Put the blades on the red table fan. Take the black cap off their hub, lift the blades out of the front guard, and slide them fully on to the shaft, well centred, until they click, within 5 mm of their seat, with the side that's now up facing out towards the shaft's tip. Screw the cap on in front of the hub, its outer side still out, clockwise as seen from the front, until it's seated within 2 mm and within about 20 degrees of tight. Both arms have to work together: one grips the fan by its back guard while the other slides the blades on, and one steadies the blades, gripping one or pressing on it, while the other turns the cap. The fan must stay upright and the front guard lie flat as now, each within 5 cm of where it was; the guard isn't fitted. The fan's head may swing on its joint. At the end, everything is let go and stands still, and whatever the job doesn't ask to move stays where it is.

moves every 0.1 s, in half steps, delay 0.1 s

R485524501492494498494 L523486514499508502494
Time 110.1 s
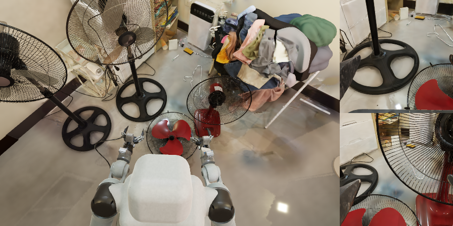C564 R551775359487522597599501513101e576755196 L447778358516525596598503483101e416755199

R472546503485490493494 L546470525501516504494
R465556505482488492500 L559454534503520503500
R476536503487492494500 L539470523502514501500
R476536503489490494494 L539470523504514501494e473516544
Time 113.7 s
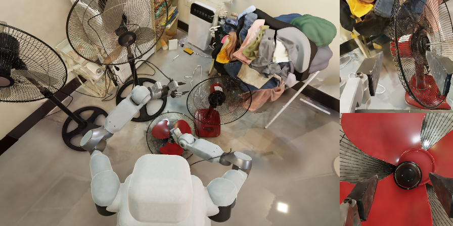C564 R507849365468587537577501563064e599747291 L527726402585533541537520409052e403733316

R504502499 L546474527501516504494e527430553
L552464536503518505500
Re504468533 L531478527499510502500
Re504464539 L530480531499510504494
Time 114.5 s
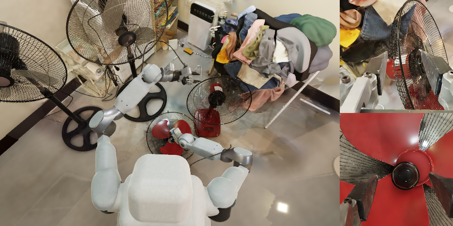C564 R507849365469587537577500564064e600742296 L545715412590537522515522404041e419712333

Re500468532 L529508516500502500500
R503500503 L533510509
L522508511e518480508
L517504507e513478506
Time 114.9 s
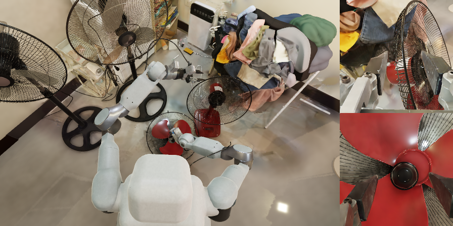C564 R508849366469587537577500564064e600739300 L551716415590537521514522403041e425709335

Re499476523 L514506509501500503500
Re498474527 L515504505
R503498503 L513504504
L513504504500502500500
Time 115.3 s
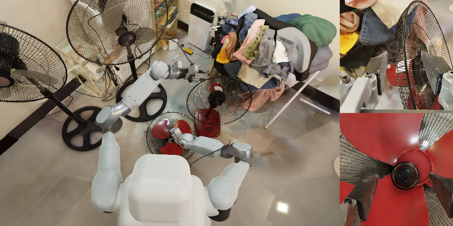C564 R507849366469587537577500564064e599737302 L554717416590538521513522403041e428707336

L513504504
L507502504
Re498486514 Le499488502
Re498488512 Le497490501
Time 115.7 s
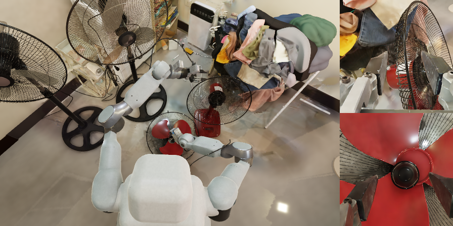C564 R508849365469588537577501563064e599736302 L556718416591537520512522403041e430706337

hold
L497500503
hold
hold
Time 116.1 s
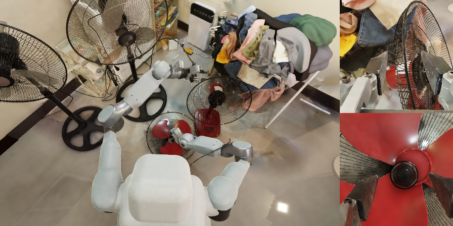C564 R508849366469588537577500564064e599735303 L556718416590538520512522403041e430705337

hold
hold
R501518503
R500532506
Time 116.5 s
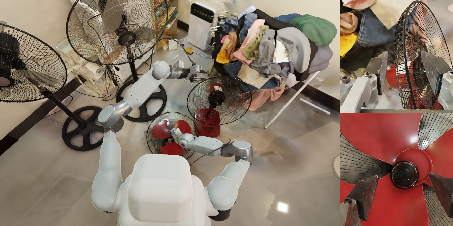C564 R507850366469587537577501564064e599735304 L556718416590538520512522403041e430705337

R505534504
R508530502
R506526502
R504522501
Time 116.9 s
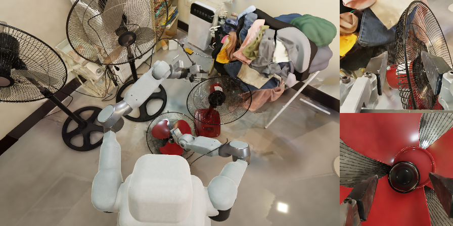C564 R507855367469587537577501564064e597737304 L556718416590538520512522403041e430705337

R502516501
R502514501500500500494
R503516499500500500494e491498508
R503518499e491500508
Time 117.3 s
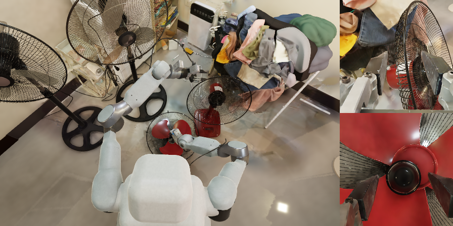C564 R507858367469587537577501563061e595738304 L556718416590538520512522403041e430705337

R502516501
R501508503500500500476
R503504499498500499476
R503502499500500500484
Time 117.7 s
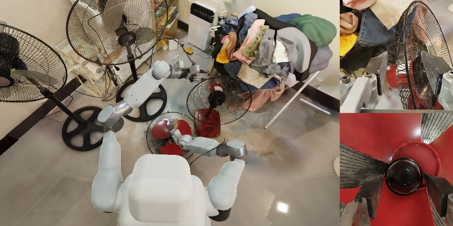C564 R507860367469587537577501563049e594738305 L556718416590538520512522403041e430705337

R503502499500500500490
R503502499500500500490
R503502499500500500490
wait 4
R506468496
R511434493
R522436484500502500490
